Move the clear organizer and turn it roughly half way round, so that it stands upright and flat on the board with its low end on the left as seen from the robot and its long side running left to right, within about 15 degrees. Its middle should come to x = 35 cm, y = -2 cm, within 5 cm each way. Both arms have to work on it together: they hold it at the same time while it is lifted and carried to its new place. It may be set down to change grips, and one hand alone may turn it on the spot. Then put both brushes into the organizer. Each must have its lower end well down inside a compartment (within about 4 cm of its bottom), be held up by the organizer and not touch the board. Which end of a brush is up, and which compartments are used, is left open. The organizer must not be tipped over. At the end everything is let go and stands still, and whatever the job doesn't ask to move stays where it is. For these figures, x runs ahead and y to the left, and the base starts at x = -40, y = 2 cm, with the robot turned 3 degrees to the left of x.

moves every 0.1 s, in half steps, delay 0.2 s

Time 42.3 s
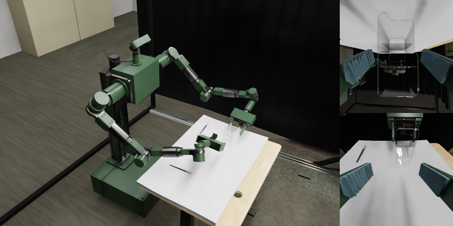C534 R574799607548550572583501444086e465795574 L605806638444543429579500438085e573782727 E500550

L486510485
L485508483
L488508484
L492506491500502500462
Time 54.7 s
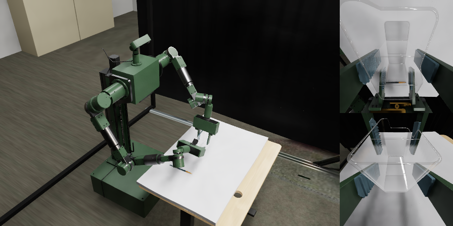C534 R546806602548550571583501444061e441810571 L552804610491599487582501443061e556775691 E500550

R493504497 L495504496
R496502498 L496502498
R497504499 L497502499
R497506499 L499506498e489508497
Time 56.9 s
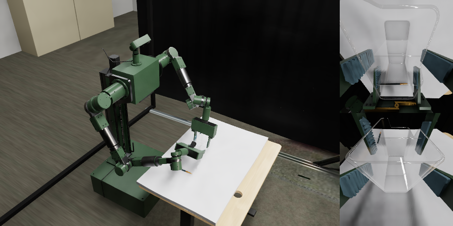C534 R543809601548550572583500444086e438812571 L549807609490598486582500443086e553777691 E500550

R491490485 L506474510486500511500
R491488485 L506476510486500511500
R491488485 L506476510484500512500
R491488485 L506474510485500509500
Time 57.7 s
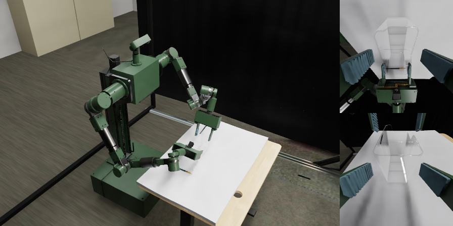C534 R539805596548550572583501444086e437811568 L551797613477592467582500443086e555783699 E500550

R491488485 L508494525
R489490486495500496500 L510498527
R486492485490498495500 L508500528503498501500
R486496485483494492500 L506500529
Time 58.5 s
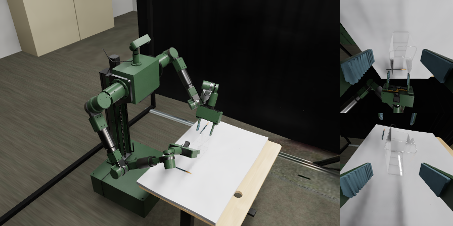C534 R533802590549556567585487449086e434810562 L554795623477592467583500444086e557786704 E500550

R487500489475490490500 L505504527
R487502489475490490500 L505504527502498499500
R488500488475490490500 L508504528503498498500
R488502491474490492500 L507504526
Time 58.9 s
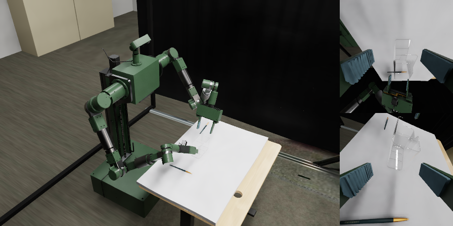C534 R530802588549564559586471459086e432809558 L555795629478593469583500444086e557788707 E500550

R489500493474488492500 L505504527503500498500
R489500490476488491500 L506504529
R489500490474488492500 L508504528503498498500
R488502491474488492500 L507506526
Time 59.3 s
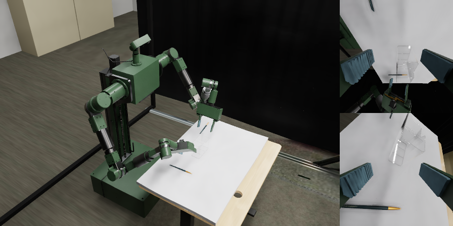C534 R528802586549571551587459472086e431808553 L557796634480593471583500445086e558789710 E500550

R490500492475488494500 L505506527503498498500
R490502492475488494500 L506506529503498498494
R490500492475486494500 L507506526503498498494
R488502491475486497494 L507506526503498498492e517500527
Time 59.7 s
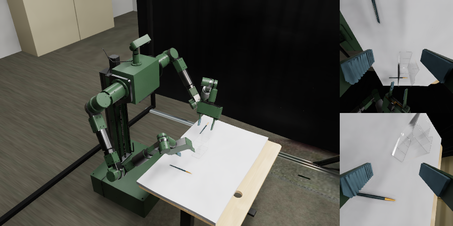C534 R525802584549577542586451489086e431806549 L558797640482594472584501446084e559790713 E500550

R489500493475486497494 L505506527503498498494e519498531
R489500493475486497493 L506506529503500498493
R490502492475486497494 L507506526502500499494
R490502492475484497493 L507506526502498499492
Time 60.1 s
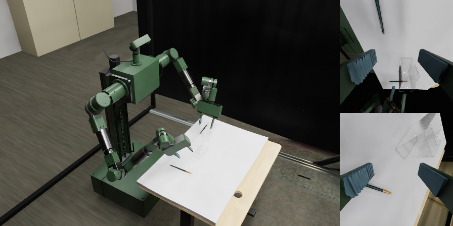C534 R523803583548582532585448508081e432803545 L559799646483595475585501447074e561791718 E500550

R490502492476484499494e505478474 L506506529503498498494
R490502492476486499493 L505506527503498498493
R490500492476486499494 L507506526503498498494e516496530
R489500493477484500493 L505508527503500498492e518496533
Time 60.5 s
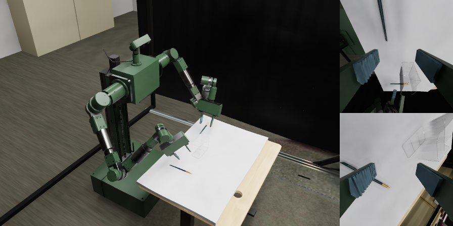C534 R521804581546586522582449527072e433799540 L560800651485596476585500448064e562792722 E500550

R489502493477484500494 L506508529503500498494
R490502492475484501493 L507506526502498499493
R490502492476484503494 L507508526502498499494
R489502493476484503492 L505508527503498498493
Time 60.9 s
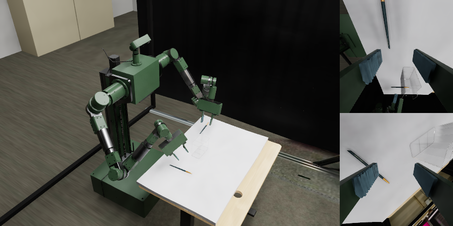C534 R518804580545589513578454542065e435796537 L562802656486597478585500448056e564792727 E500550

R488502491476482503494 L505508527503498498494e515494533
R488502491477482505492 L507508526502500499492e519494538
R488504491477484505494 L507508526502500499494
R489504493477484505492 L505510527
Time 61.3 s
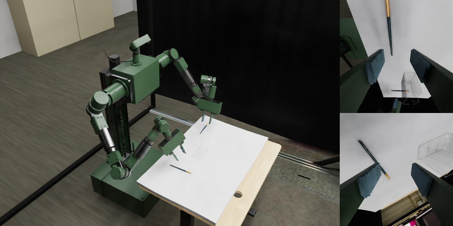C534 R516805579542591502572465560056e438792534 L563804662487597480586501449047e566793733 E500550

R489504493480484505493 L504510526502498499500
R494500494488490503500 L503506517
R494502494488492503495 L504504514e515490524
R491504494484488505495 L505506516502500499500e516490530
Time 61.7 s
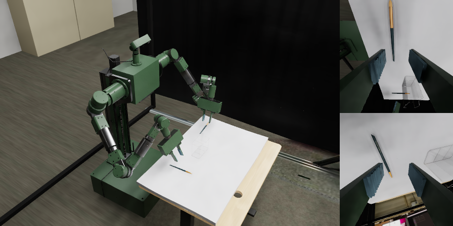C534 R513806577538592492565479573046e441788532 L564805667488597481586501450042e567794739 E500550

R492504495486488504500 L503508517
R492504495489490505500 L502506515
R491504496489492505500 L501506513
R492504495489492505500 L504506514
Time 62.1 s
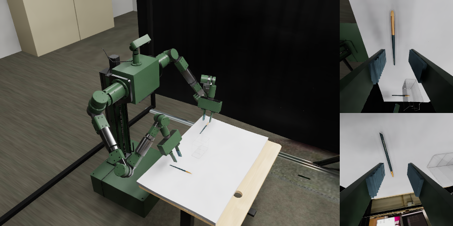C534 R511807575536592486560489579042e443786531 L565807671489598482587501450042e568793743 E500550

R492504495490492504500 L503504512502500499500
R493504497492494502500 L502504511e509492518
R496504498495496503500 L501504509e510492520
R496504498 L502506508
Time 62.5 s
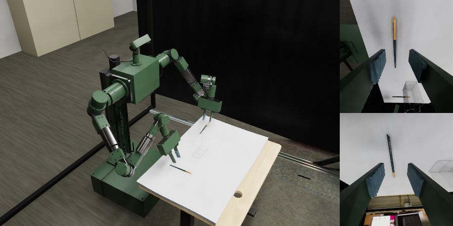C534 R509808575535592481555496583042e444785530 L565808673489598482587501450042e568793746 E500550

R496504498496498500500 L502504508
R496504498496496500500 L501504509
R496502498497496502500 L501504506
R498502497 L500502504
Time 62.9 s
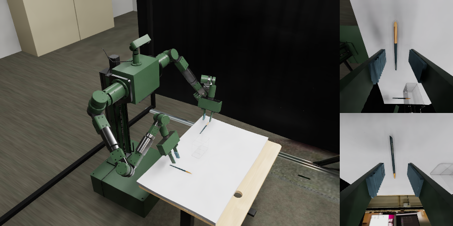C534 R509809574534592479553500585042e444785530 L566809675489598483587501450042e569793749 E500550

R499502498e497508507 L500502504
R497504499e495510508 L500504504
R497506499 L500506504
R499506498 L500506504
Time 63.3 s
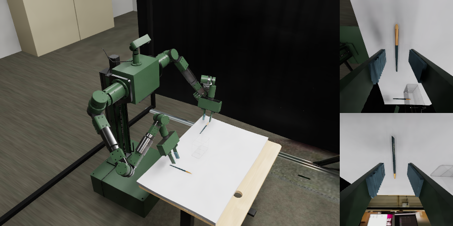C534 R508809574534592478552501586042e444785530 L565810676489598483587501450041e569793750 E500550

R499504498 L501506506
R497504499 L503506505
R497506499 L502506503
hold
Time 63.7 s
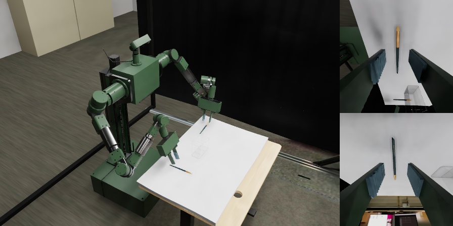C534 R508810574534592478552501585042e443786530 L565811677489598483587501450041e568794752 E500550

hold
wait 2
R501508497505500509500 L501512502
R500518496509500518500 L503522501
R498520497513500520500 L501528502
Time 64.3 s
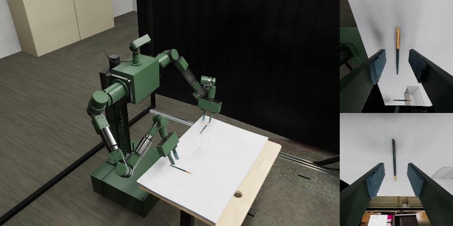C534 R508811574534592478552501585042e442786530 L566812677489598483587501450041e568794753 E500550

R499512498507500512500 L500516500
R500514500504500507500 L500514500
R500522500504498507500 L500518500
R499528498505498509500 L498522501
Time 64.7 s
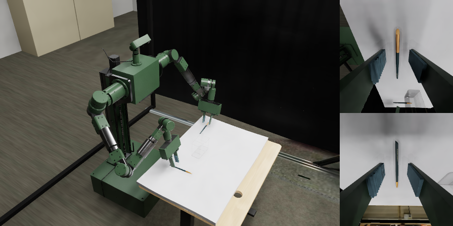C534 R508815572523596484552502585042e442786530 L566816678489598482587501450041e566796755 E500550

R499528498505500509500 L500522500
R500520500503500505500 L500516500e482514497
R500512500 L501510502e482514494
R500506500500500500483 L500506500500500500482
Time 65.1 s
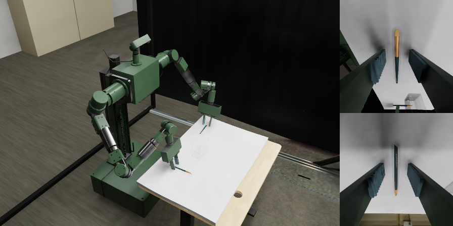C534 R508820573518598488551502586042e441788531 L566821677489598482587500450041e564797757 E500550

R500502500500500500483 L500502500500500500482
R498502501500500500468 L498502501500500500468
R498500501500500500473 L500500500500500500474
R500498500500500500488 L500496500500500500490
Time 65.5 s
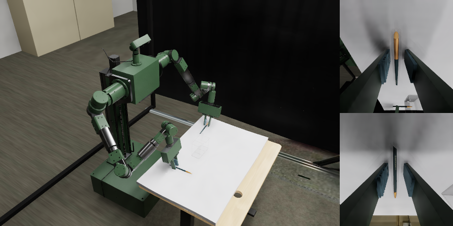C534 R508821573518598488550501586020e441788531 L567821677490598482587500450018e563799757 E500550

R500494500 L500498500500500500494
L498500501500500500494
L498500501500500500494
R500492500 L500486500
R500484500 L501474497
R500480500 L501470497
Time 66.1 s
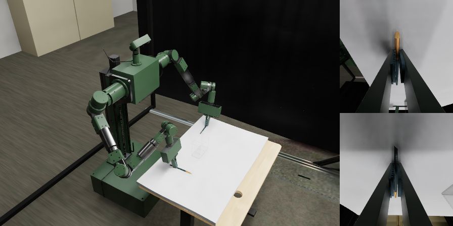C534 R507821573517598488550501586005e441788531 L566821678490598482587500450006e563799756 E500550

R501480502 L499470498
R503480501 L499470498
R503480501 L501472497
R501480502 L500472496
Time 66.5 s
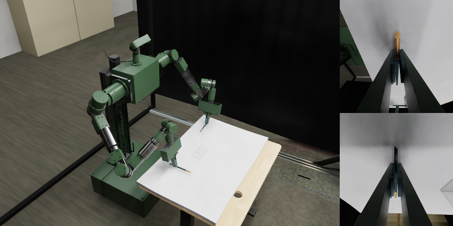C534 R507818573517598488551502586005e442787531 L566816677489598483587500450006e565797753 E500550

R501480502 L499472494
R503480501 L499472494
R503480501 L499472494
R501480502 L500470493e524474490
